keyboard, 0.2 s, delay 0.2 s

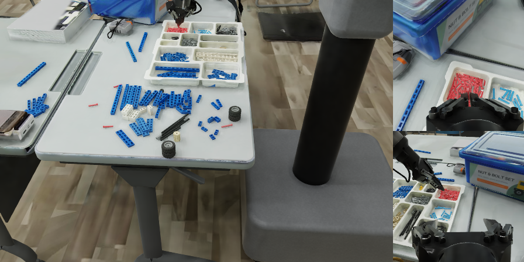R 121 446 1263, -79 60 -14, -17 1 99, 88. L -60 523 1175, -13 83 55, 97 0 23, 3. Camera 568, 0 64 77, 100 0 0

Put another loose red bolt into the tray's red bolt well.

L> d2 f4 w3 e1 x3
